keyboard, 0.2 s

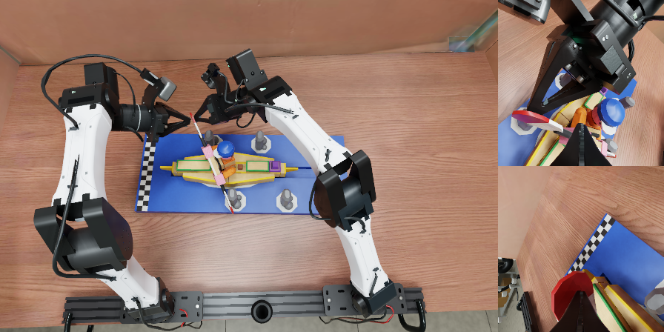R -127 716 402, -83 55 -2, 47 72 51, 0. L -147 661 361, 82 52 23, 50 -45 -74, 0. Camera 909, 0 93 36, 100 0 0

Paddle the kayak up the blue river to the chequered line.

R> a2 s1
